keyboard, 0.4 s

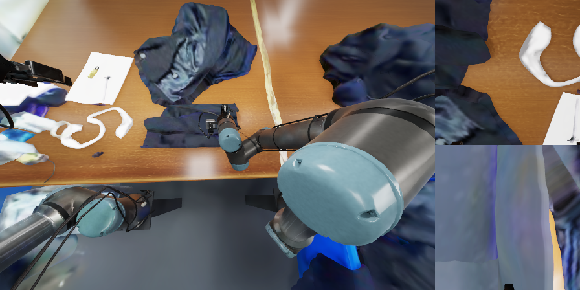R 50 643 419, -2 62 79, -1 -79 62, 9. L -446 322 297, 0 88 48, -100 2 -4, 88. Camera 744, 3 94 34, 100 -3 0

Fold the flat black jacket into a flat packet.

R> f7 s5 i1 x9
